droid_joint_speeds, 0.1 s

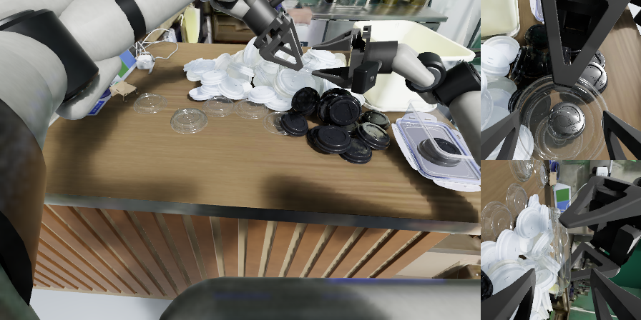R joints -19 40 1 -108 -13 -51 -48, 556 -96 166, 37 91 -20, 9 18 98, 48. L joints -72 23 -44 -74 31 27 -80, 566 -55 165, -19 -74 -65, -98 18 7, 73. Torso joints 697. Base. Camera 64 62 373, 70 0 -72, 1 -100 1

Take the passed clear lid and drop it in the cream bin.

[-0.02, -0.14, -0.11, 0.00, -0.16, 0.05, 0.02, 0.47, 0.00, 0.00, 0.00, 0.00, 0.00, 0.00, 0.00, 0.21, 0.000, 0.000, 0.000, -0.01]
